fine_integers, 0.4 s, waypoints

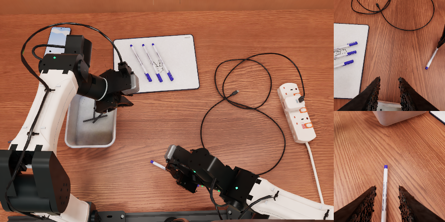R 154 7 77, 34 66 -67, 89 -46 0, 28. L 320 121 180, 3 -64 -76, -100 -7 1, 24. Camera 7 24 905, 35 -1 -93, -3 -100 0
15412,699,7655,-21720,-13259,-9574,2782,31983,12072,18009,18835,-17518,6756,2353

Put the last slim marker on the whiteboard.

14178,351,4597,-21497,-13188,-9708,2836,32009,12057,18015,18825,-17537,6770,2424
